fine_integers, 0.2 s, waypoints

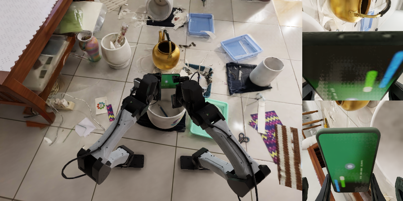R 287 -42 335, 81 34 -48, -51 -1 -86, 97. L 327 30 313, 82 -34 -47, 50 0 86, 80. Camera -129 41 971, 47 3 -88, 3 -100 -2
28742,-4164,33475,-16499,13421,-5978,9708,32710,3015,31291,16381,13445,6009,8027

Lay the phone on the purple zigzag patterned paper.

28780,-4160,33571,-16408,13344,-6007,9789,32721,3011,31312,16371,13454,5993,3919
